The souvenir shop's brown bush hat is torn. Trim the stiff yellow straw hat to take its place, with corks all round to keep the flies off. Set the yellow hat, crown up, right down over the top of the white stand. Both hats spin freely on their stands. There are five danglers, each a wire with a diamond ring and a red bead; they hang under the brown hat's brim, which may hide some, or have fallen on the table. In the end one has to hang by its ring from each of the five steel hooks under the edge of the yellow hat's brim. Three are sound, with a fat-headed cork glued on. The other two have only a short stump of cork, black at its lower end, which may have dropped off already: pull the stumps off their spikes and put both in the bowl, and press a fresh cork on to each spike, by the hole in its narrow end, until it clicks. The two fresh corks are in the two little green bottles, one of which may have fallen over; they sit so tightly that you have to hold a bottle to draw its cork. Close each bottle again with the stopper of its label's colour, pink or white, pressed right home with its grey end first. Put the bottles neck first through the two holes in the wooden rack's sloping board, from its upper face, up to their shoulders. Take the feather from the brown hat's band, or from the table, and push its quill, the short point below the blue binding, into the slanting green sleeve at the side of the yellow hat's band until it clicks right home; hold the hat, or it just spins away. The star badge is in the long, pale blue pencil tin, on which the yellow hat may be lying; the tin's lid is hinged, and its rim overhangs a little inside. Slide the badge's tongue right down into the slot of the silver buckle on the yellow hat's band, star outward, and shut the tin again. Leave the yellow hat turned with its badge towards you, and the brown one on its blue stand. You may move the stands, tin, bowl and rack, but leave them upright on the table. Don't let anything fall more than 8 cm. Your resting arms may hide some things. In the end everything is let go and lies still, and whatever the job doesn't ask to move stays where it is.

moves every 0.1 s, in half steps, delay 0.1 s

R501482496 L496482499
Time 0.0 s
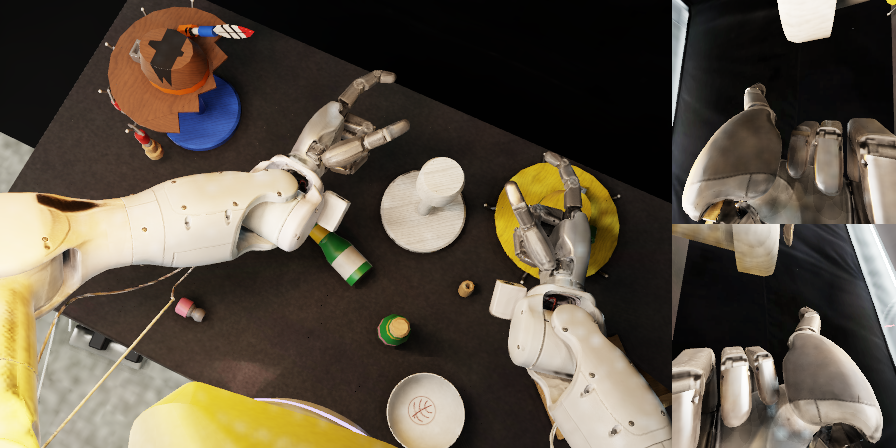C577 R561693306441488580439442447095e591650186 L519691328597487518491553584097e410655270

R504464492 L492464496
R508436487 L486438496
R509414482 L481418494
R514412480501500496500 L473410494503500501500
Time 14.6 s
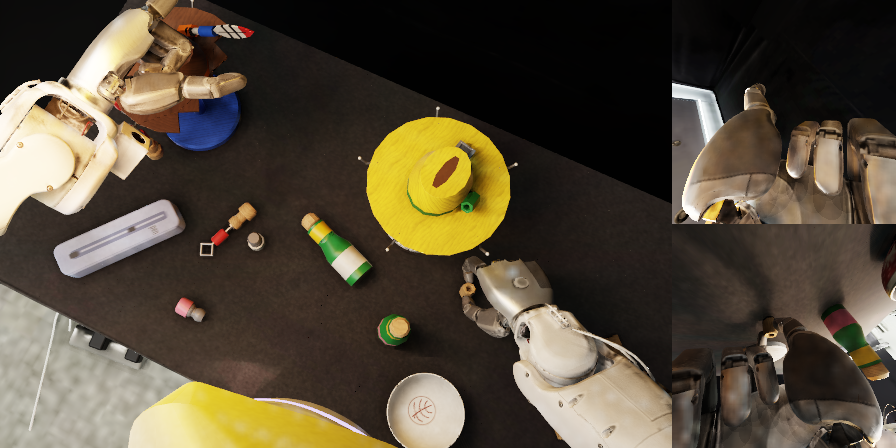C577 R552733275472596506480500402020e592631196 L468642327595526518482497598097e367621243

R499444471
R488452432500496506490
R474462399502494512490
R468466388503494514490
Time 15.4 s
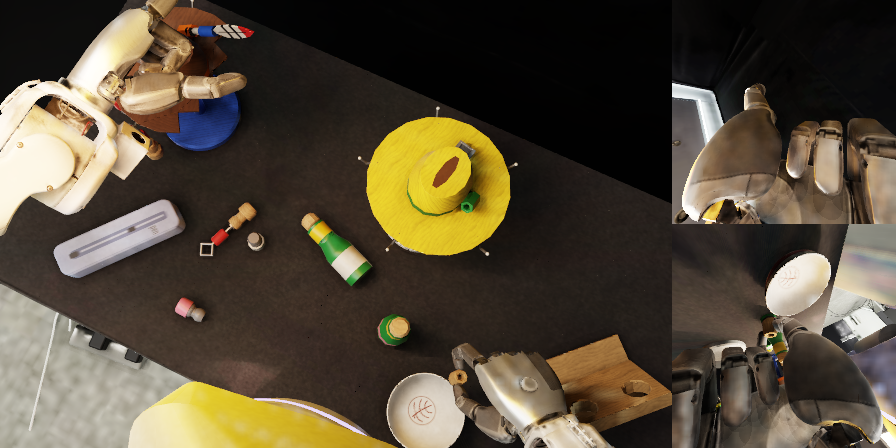C577 R542714236458591505487499401020e600623163 L468642327595526518482497598097e367621243

R483516457
R485538475
R489556493
R490550497
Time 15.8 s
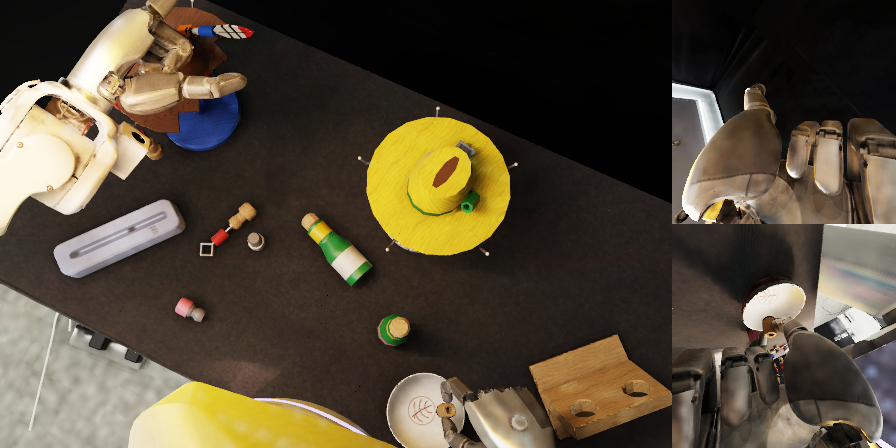C577 R539722230456590505487499401020e600625159 L468642327595526518482497598097e367621243

R491540499
R496522501
R498504501
hold
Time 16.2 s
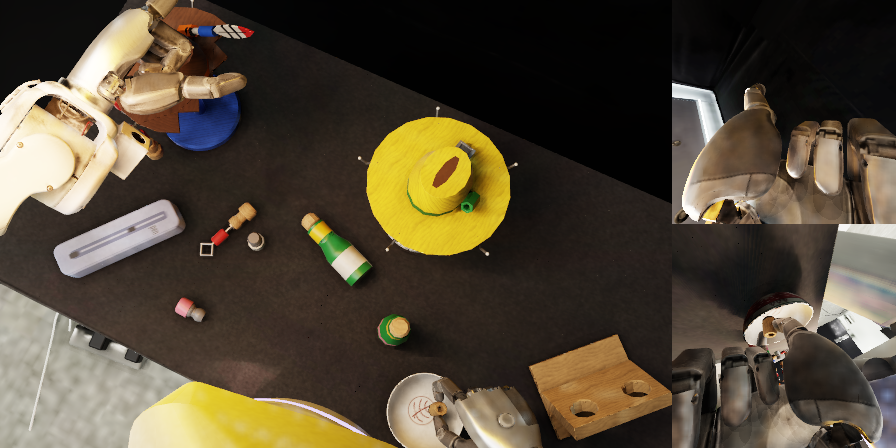C577 R538727230456590505488499401020e600627166 L468642327595526518482497598097e367621243

hold
R500500500501500502519
R500500500501500502519
R500500500500500500513
hold
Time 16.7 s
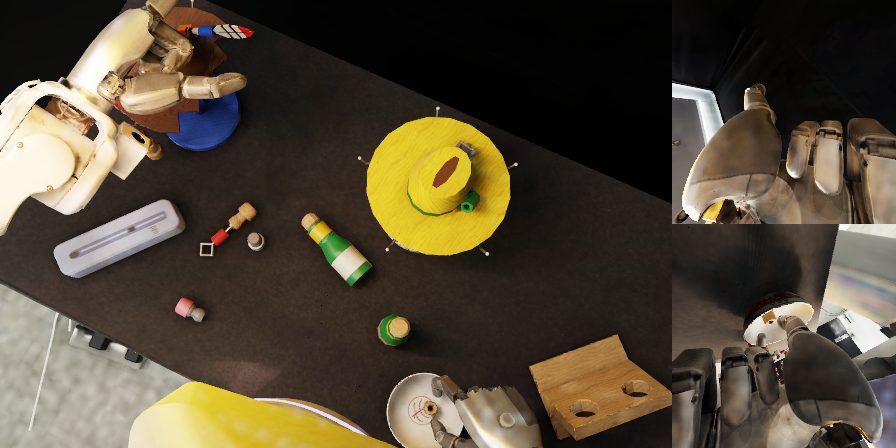C577 R538727230456590505488499401033e600627166 L468642327595526518482497598097e367621243

hold
hold
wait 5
R502484499 L506512487500504500500
R504468499 L515524476498506501500
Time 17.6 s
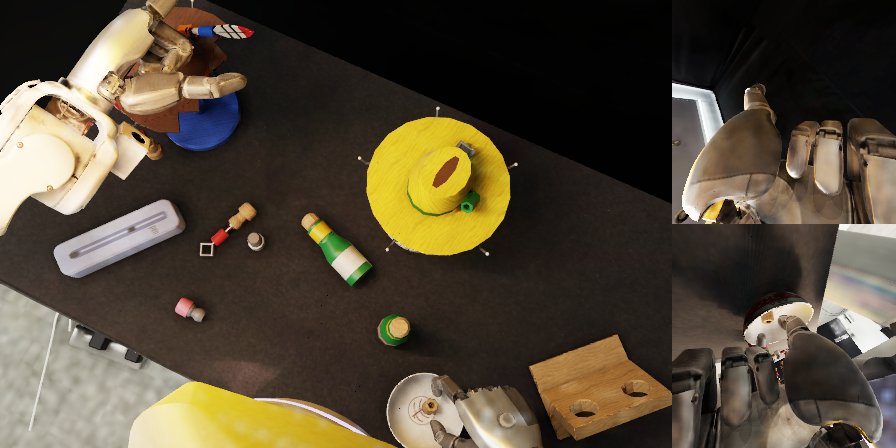C577 R538726230456590505488499401033e600627164 L469643326595526517483497598097e367622243

R508450499 L529546454499510503492
R512436498 L541564435501514502492
R511448501 L548576424501518502491
R507464502 L553582419499520504495
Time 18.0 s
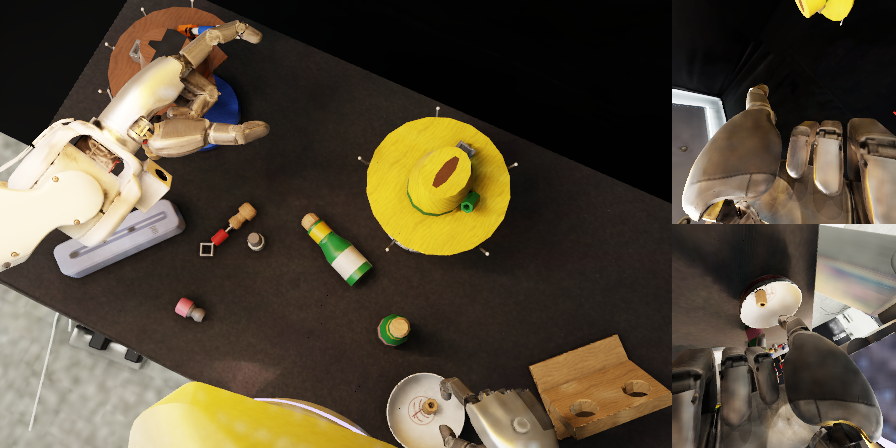C577 R540716230456590505488499401033e599624154 L476654315596527509491497600087e368623245

R504482499 L554582416499518504493
R500496500 L555582414501518502495
L555584414499520503492
L553584414499520503494
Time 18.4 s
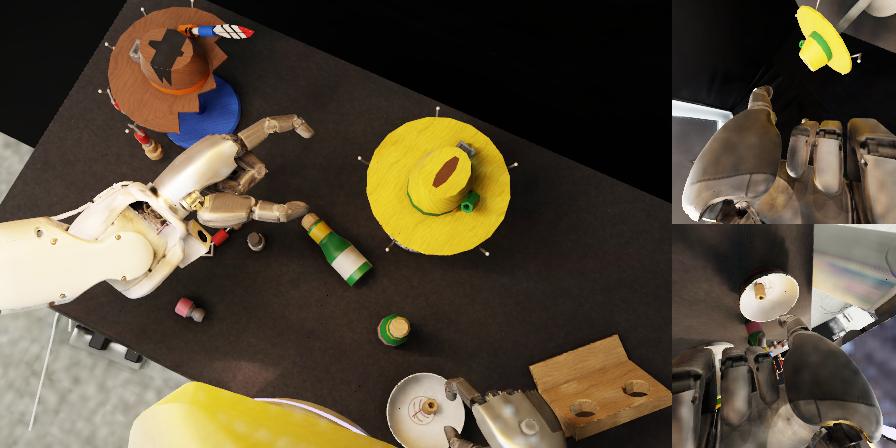C577 R540712230456590505488500401033e598624149 L487672297595529495506497600076e373628252

L554582416501518502493
L555582414499520504495
L555584414499520504493
L556582416499518503495
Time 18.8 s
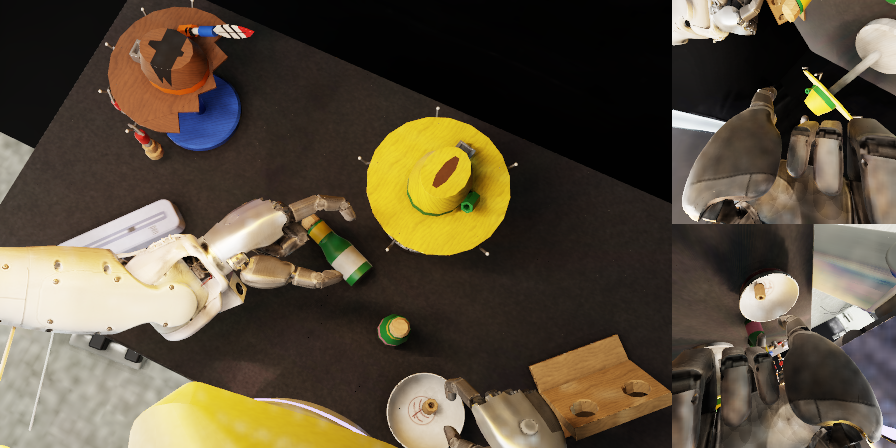C577 R540712230456590505488499401033e598624149 L501692276592532480522497597062e384639261

L550574422499518503494
L544568430501516502500e542562505
L532548451501510502500e525552494
L520532466499506503500
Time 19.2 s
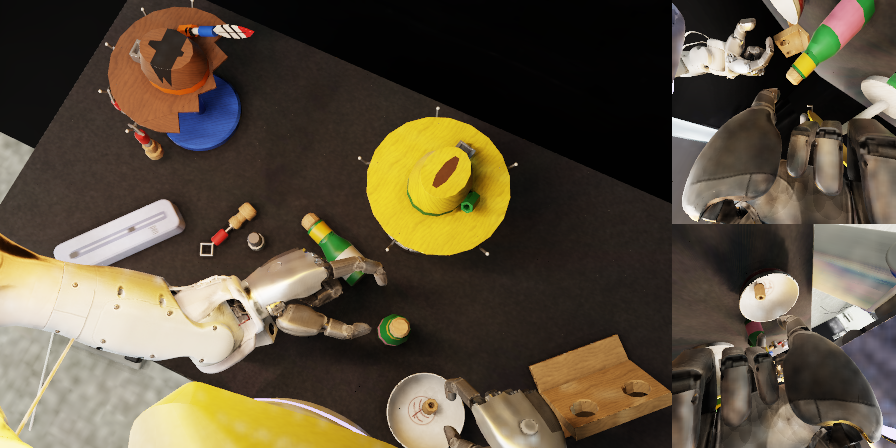C577 R540712230456590505488499401033e598624149 L509705263589534471532498595055e393649264

L509514484
L501502497
hold
hold
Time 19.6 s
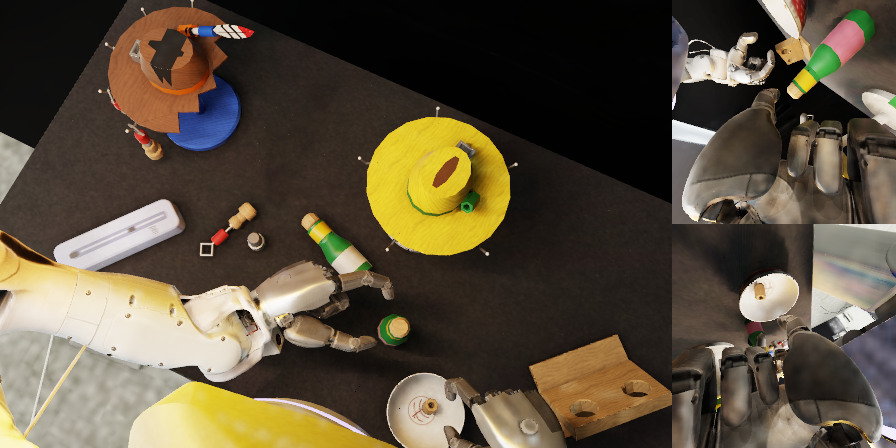C577 R540712230456590505488499401033e598624149 L511708260589534469534498594055e395653264

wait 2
L511506496
L523512492
L528512488
L532512487e517534488
L528512488e511534483
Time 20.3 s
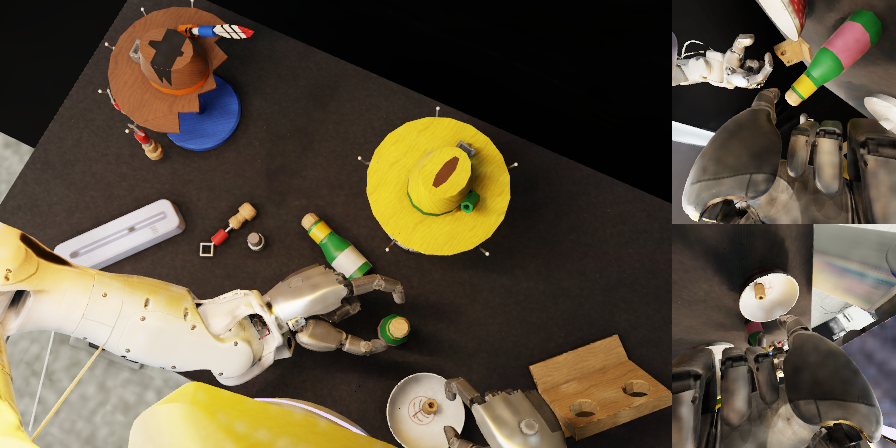C577 R540712230456590505488499401033e598624149 L516710259589534469534498594055e399656265

L522512490
L513506496500500500460
L504500499500500500460
L500500500500500500476
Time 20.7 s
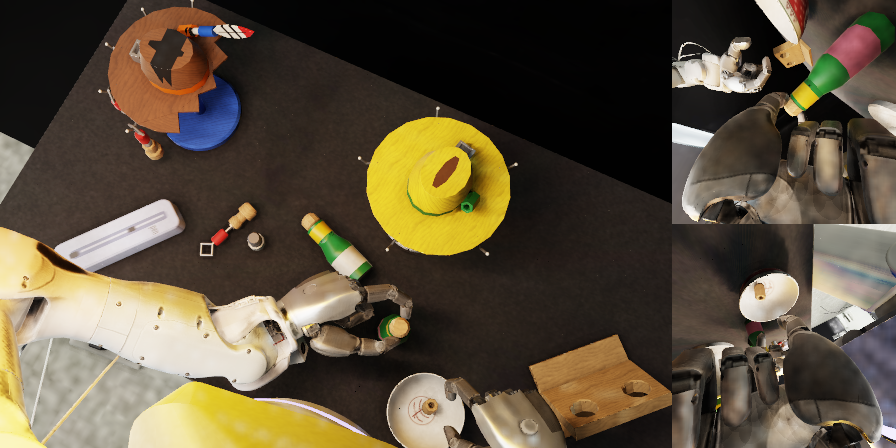C577 R540712230456590505488499401033e598624149 L519711257589534469534498594026e401660263

L498500501500500500479
L500500500500500500479
L500502500500500500479
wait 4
R501496504493506504500 L500482500
R501490510486512509500 L500466500
